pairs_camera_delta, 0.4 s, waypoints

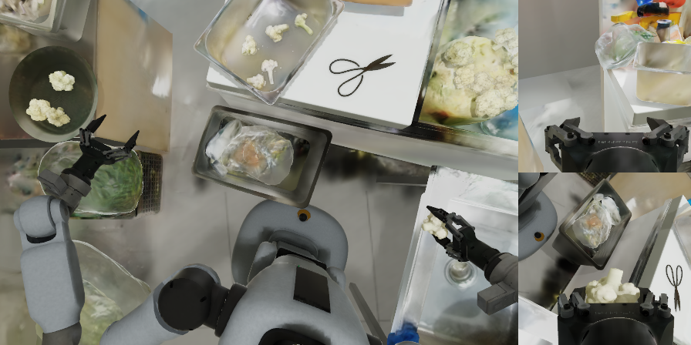R 418 116 815, -33 -41 85, -32 -80 -51, 73. L -361 -132 877, 43 -81 41, 90 43 -11, 101. Camera 1019, -11 -2 -99

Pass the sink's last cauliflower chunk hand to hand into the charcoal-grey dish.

R: position x=-104 y=-78 z=-74 rotation rx=+11.3 ry=-6.5 rz=-12.0 grip=-11 | L: position x=+115 y=+5 z=-90 rotation rx=+7.8 ry=+4.4 rz=+22.1 grip=+1
